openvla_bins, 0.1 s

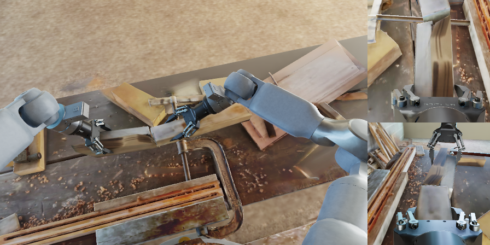R -53 33 863, -78 50 38, -33 -84 42, 67. L -257 70 867, 40 36 84, 11 89 -44, 80. Camera 965, 0 -47 -88

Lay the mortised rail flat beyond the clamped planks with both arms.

117 132 127 128 128 128 63 118 132 126 128 127 129 96
